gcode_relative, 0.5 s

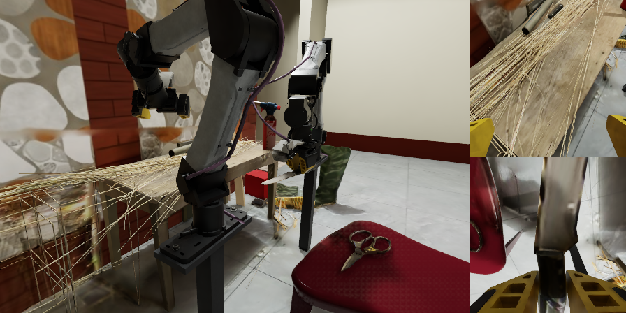R -62 -8 68, -1 -4 -100, 98 -22 0, 22. L 275 191 222, 45 -66 -60, -82 -57 1, 94. Camera -296 668 288, 55 -80 -25, -82 -57 0

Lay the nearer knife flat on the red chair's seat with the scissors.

T1 G91 G1 X-51.4 Y11.2 Z-17.2 A-0.3 B-0.1 C0.8 S0.0
T2 G91 G1 X0.0 Y0.0 Z0.0 A0.0 B0.0 C0.0 S94.4
